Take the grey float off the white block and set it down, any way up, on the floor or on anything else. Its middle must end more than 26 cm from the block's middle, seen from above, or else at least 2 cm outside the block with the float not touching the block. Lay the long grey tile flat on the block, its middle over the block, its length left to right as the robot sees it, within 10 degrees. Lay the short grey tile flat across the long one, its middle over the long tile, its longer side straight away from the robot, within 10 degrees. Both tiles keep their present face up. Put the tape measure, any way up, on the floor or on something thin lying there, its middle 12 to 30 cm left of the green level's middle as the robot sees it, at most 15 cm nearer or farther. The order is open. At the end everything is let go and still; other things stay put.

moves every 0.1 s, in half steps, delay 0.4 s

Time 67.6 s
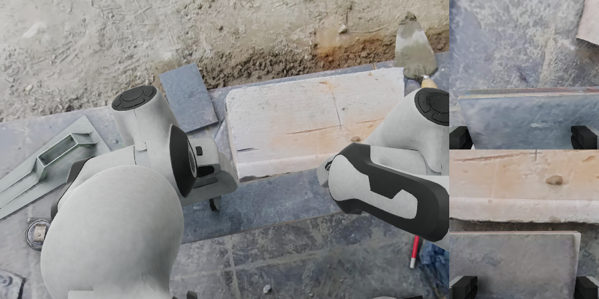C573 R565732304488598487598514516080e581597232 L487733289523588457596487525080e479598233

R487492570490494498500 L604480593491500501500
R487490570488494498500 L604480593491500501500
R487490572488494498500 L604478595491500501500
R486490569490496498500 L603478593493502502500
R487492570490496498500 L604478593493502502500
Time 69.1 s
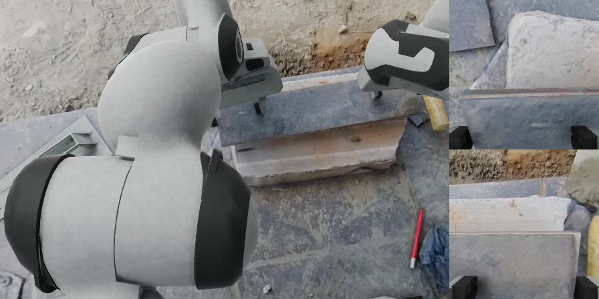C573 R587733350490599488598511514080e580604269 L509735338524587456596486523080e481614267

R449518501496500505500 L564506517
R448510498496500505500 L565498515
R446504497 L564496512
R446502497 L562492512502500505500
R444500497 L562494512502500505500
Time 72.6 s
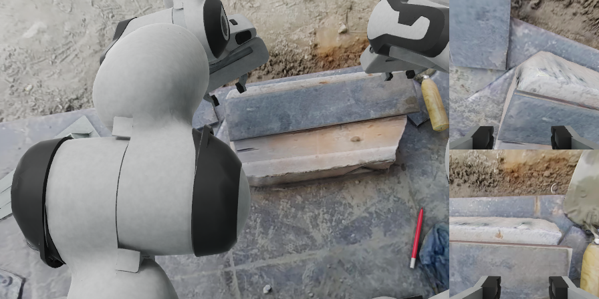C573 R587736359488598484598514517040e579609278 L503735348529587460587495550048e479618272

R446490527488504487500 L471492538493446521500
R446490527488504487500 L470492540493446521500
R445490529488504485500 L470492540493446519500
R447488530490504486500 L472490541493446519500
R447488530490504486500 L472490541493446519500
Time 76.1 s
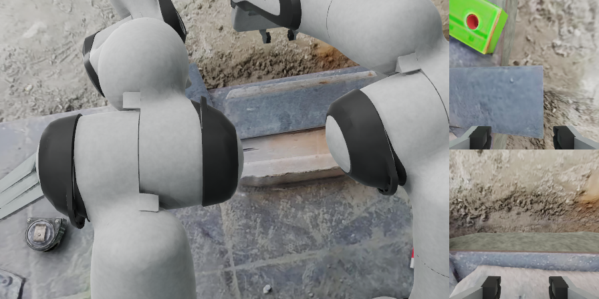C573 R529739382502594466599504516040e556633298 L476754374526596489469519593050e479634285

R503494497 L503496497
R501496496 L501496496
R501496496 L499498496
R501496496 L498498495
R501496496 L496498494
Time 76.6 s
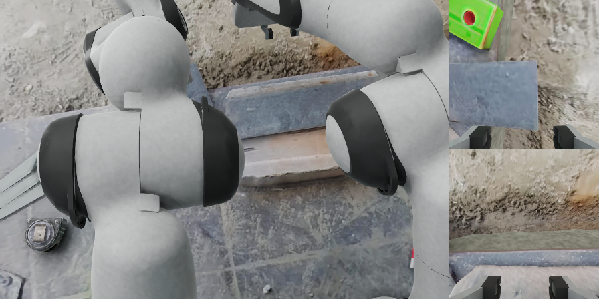C573 R530737383505594466599500514040e556633298 L477753376526596490469518593050e479634285

R501498496 L496498494
R501498496 L498498495
R501500496 L499498496
R502502494 L501496496
R502502494 L501496498
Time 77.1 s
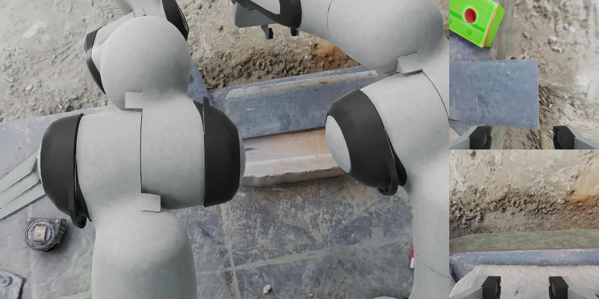C573 R530737383505594466599500514040e556633298 L477753376526596490468519593050e479634285

R501502496
hold
hold
hold
hold
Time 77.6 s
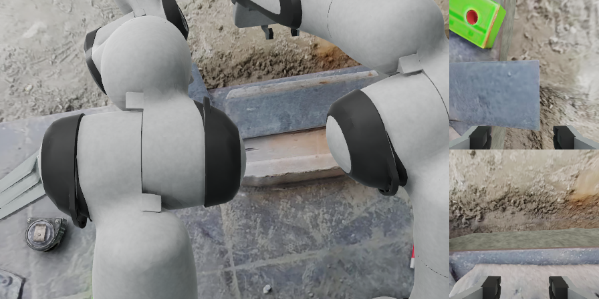C573 R531737382505594466599500514040e556632298 L477753376526596489468519593050e480634285

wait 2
L499516497
L499530496
L499530497
L498538499
L499542504
L500544506
L498538510
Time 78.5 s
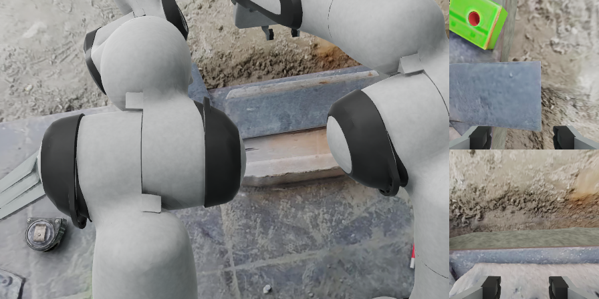C573 R531736382505594466599500514040e557632298 L477754374526596488468520593050e480634285

L500536513
L501534515
L503530516506498500500
L502530518507500498500
L502532518507500498500
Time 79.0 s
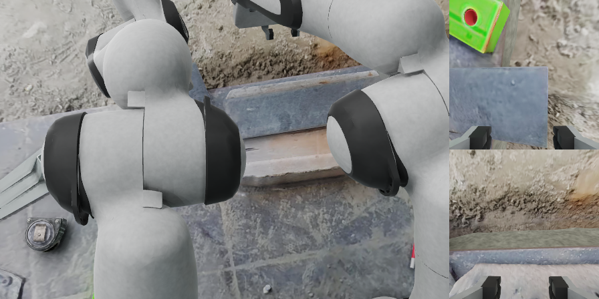C573 R531737382505594466599500514040e557632298 L477757373525596487468521592050e480635286

L503530516
L502530518
L502526518
L502522518505500498500
L501520520505500498500
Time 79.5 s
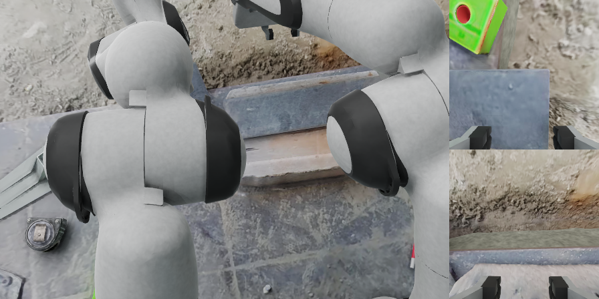C573 R531737382505594466599500514040e556632298 L477760373525596487468521592050e480637287

L501518520505500498500
L501518520505500498500
L501518520505500498500
L502516518505500498500
L502512513
L501506509
L500502506
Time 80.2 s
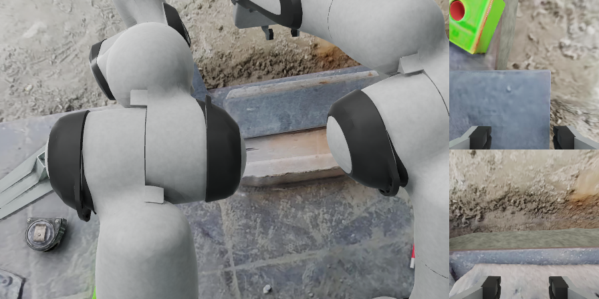C573 R531737382505594466599500514040e556632298 L477762373524596487468520592050e480638288

hold
hold
L501496498
L501498496
L501498496
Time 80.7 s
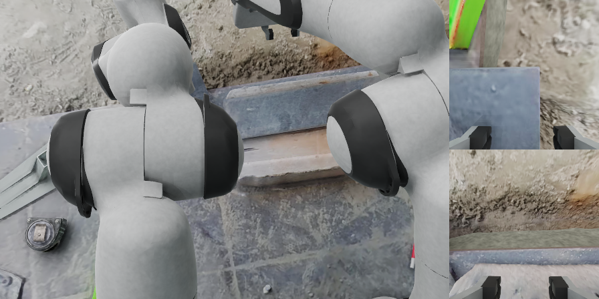C573 R531737382505594466599500514040e556632298 L477764375525596489468519593050e479640289

L501498496
L501498496
L501498496
L499498496
L499498496
L499498496
L499498496
L499498496
L499498496
L499498496
L503498492
L506498489
L509496488
L511494487
L513494488
L513494488
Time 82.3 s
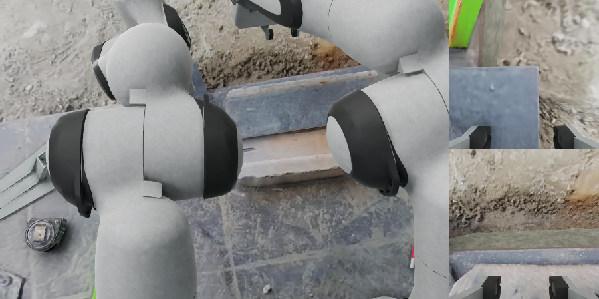C573 R531737382505594466599500514040e556632298 L477764375526596489468519593050e479640289

L513494488
L513494488
L514494484
L517496483
L520496480
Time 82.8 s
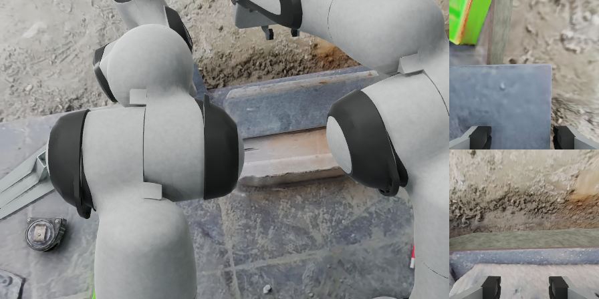C573 R531737382505594466599500514040e556632298 L478764373526596488468520593050e479639288

L522496476
L522496476
L520496475
L520494475
L520494475
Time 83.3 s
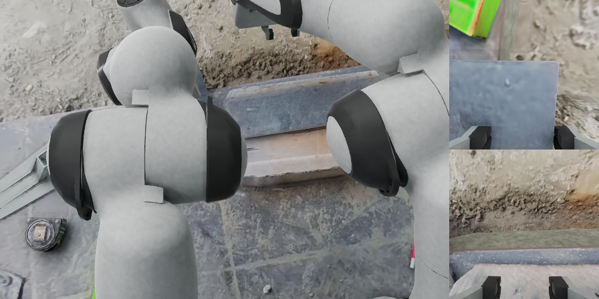C573 R531737382505594466599500514040e556632298 L481764371526596489468520593050e480637287

L520494475
L520494475
L520496475
L520496475
L522496476
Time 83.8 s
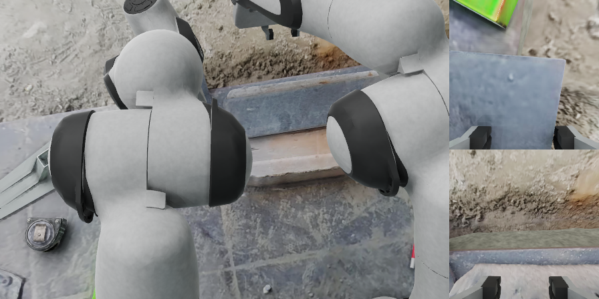C573 R531737382505594466599500514040e556632298 L484764367526596488468520593050e481635286

L522496476
L515496482
L509496488
L501494498
L494494506
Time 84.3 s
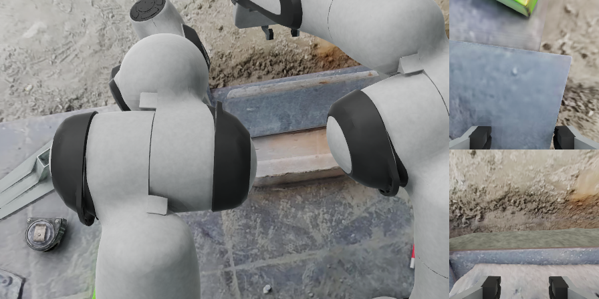C573 R531737382505594466599500514040e556632298 L487764364526596488468520593050e482633285

L492480510
L489468513
L490458511
L491454507
L494464481504502501500
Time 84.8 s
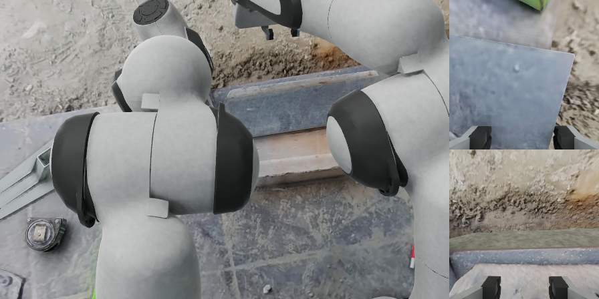C573 R531737382505594466599500514040e556632298 L488764363526596489469520593050e483632284

L496478458509504505500
L495490437516506508500
L499494425521508507500
R479510494498500499500 L503494420523510506500
R457520491 L503492420523512506500
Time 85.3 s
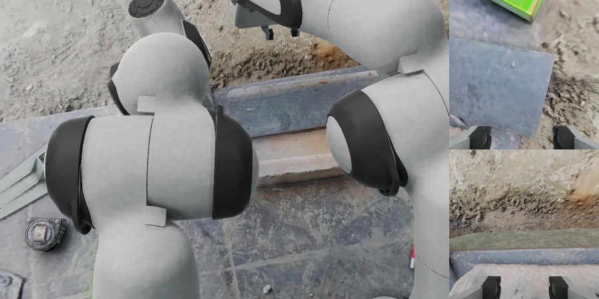C573 R531737382505594466599500514040e556632298 L487758364526596492468517593050e483629281

R433532484496500499500 L501490422523512506500
R419540483494502498500 L498488423525512507500
R411542487494504498500 L496488424525510507500
R410542489495504496500 L495488426525510507500
R412542491493506495500 L496488428523512506500
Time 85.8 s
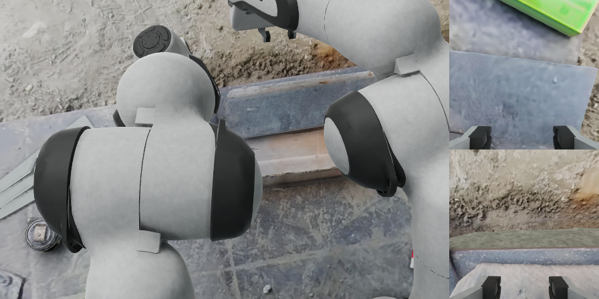C573 R528738381505594465599500515040e555633298 L487759352521598503473503596050e482622276

R414540492493506495500 L495488432523512506500
R414538490491506497500 L495488456516508504500
R414536490491506497500 L495490479508506501500e469496493
R440524495492506497500 L496494499
R444520497493506495500 L501494509
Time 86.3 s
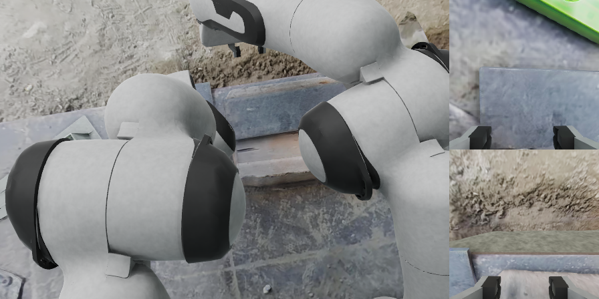C573 R512746377506593463599500517040e548639299 L487758338518597517479487597050e478617271

R450518497492506497500 L504492512
R448516496492506497500 L504494512
R460510498492506497500 L502494511
R465508498493506495500 L500496511
R468506499495508496500 L501500509
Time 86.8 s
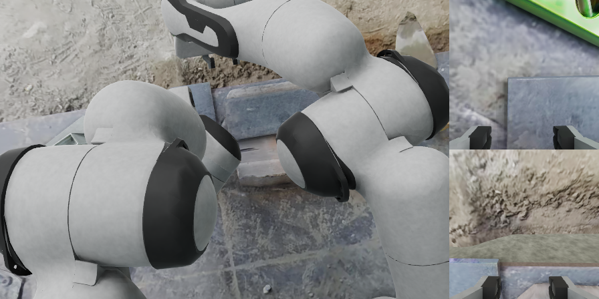C573 R499753374507592461598501518040e543647300 L486758332517596520482483597050e472616270

R470504500495508496500 L500502506
R473504499495506496500 L501502504
R475502499495506496500 L501504503
R477502498495506496500 L502504501
R477502498494506498500 L502504501
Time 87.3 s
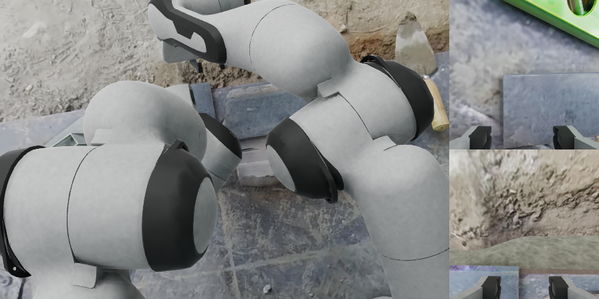C573 R493756373507591459598501518040e540653301 L487757333517596521482482597050e472616269

R477502498494508498500 L502504501
R483498500495508496500 L502504501
R489496500495508496500 L502504501
R493494502497506497500 L502504501
R495492502497506497500 L502504501
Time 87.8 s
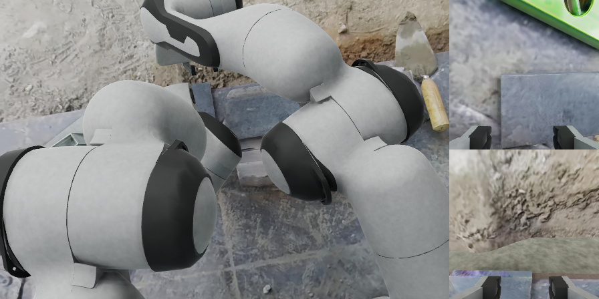C573 R489758372507591458598501518040e539656301 L486757333517596522482481597050e472616269

R495492502497506497500
R496492501497506497500
R496494501496506499500
R497496501
hold
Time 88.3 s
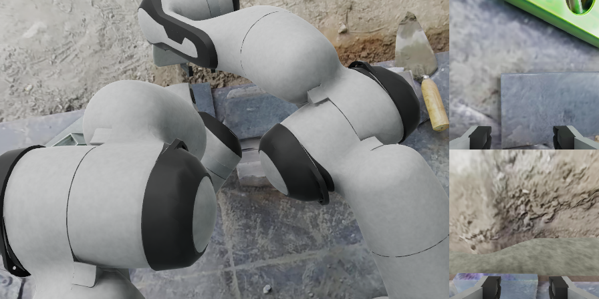C573 R488758372507590458598500517040e538657302 L487757334517596521482482597050e472616270

R503500503
R504502501
hold
hold
hold
